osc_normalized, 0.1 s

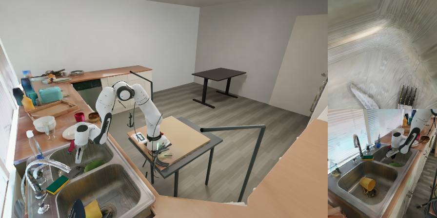R 594 -169 -99, 22 -23 -95, -40 -91 13, 16. Camera 645 979 814, -55 -71 -44, -79 62 0

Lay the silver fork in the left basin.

[-0.012, -0.026, -0.099, 0.024, 0.012, -0.154, 0.07]
